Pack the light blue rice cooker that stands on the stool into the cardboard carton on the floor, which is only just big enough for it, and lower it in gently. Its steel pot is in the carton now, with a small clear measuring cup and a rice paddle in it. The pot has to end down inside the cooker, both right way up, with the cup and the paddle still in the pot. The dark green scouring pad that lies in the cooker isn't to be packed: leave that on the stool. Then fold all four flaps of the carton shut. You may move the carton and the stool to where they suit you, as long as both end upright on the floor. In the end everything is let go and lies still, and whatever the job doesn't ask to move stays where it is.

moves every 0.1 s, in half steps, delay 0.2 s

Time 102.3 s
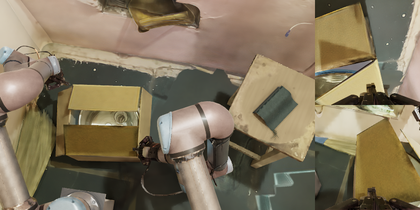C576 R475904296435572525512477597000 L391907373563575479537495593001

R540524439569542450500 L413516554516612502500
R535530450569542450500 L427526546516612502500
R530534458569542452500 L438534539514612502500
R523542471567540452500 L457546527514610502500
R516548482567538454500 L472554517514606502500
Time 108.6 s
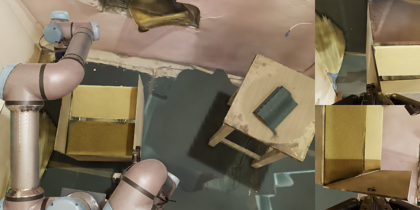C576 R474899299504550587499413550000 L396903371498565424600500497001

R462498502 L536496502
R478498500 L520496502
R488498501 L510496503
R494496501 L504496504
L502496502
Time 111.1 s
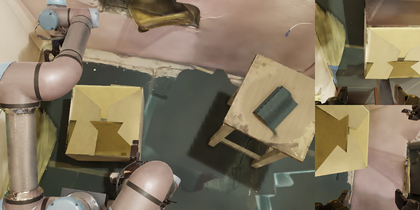C576 R479876298504550587499413550079 L395878374498565424600500497079

R504492500 L496490502
L498494502
hold
hold
hold
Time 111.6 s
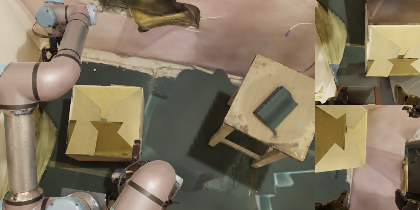C576 R480874298504550587499413550080 L394875374498565424600500497079

hold
hold
hold
hold
hold
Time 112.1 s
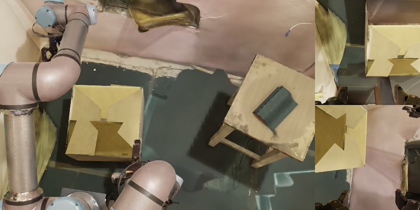C576 R480873298504550587499413550080 L394875375498565424600500497079

hold
hold
hold
hold
hold
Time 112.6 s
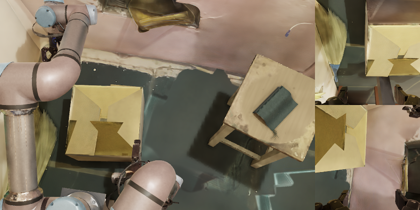C576 R480874298504550587499413550080 L394875375498565424600500497079

hold
hold
hold
hold
hold
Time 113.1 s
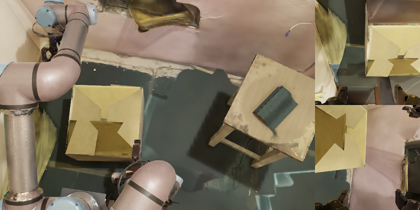C576 R480874298504550587499413550080 L394875375498566424600500497079

done
